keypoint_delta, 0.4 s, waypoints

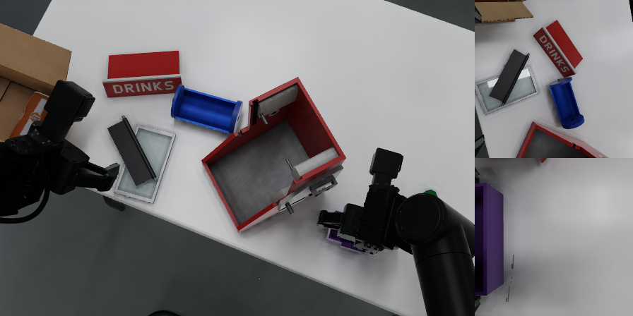R 218 1070 133, 0 100 0, 96 0 -29, 107. L -230 854 237, 28 87 41, 83 0 -56, 107. Camera 1075, 0 97 25, 100 0 0

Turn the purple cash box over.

R500502500511501499492500504 L500500500
